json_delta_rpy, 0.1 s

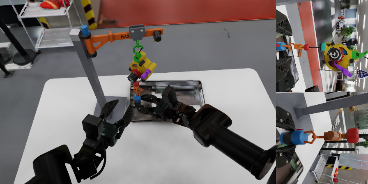R 605 39 96, 51 79 -34, 84 -55 -3, 32. L 509 85 239, 91 -36 -21, -36 -93 0, 47. Camera 144 -2 845, 56 5 -82, 1 -100 -5

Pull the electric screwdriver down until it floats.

{"right": {"position": {"x": 0.1, "y": 0.0, "z": 1.3}, "grip": 0.00}, "left": {"grip": 0.51}}
